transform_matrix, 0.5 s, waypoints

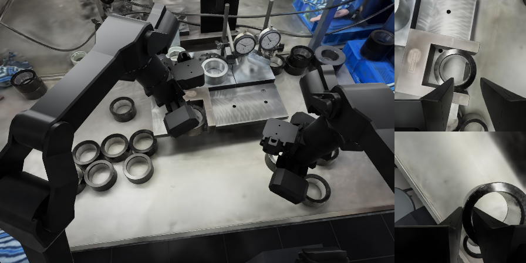R 217 -208 129, 10 21 -97, 85 -53 -3, 9. L 363 -14 168, 7 -38 -92, -98 -22 1, 33. Camera 9 -8 632, 54 -5 -84, -11 -99 -1
right matrix: 0.521 0.848 0.098 0.217 0.823 -0.529 0.207 -0.208 0.227 -0.028 -0.973 0.129; gripper: 0.009
left matrix: 0.207 -0.976 0.074 0.363 -0.899 -0.220 -0.378 -0.014 0.385 0.012 -0.923 0.168; gripper: 0.033

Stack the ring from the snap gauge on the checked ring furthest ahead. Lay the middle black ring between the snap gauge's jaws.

right matrix: 0.521 0.848 0.097 0.217 0.823 -0.529 0.207 -0.208 0.227 -0.028 -0.973 0.129; gripper: 0.000
left matrix: 0.027 -1.000 -0.010 0.355 -0.965 -0.023 -0.261 -0.019 0.260 0.017 -0.965 0.148; gripper: 0.034
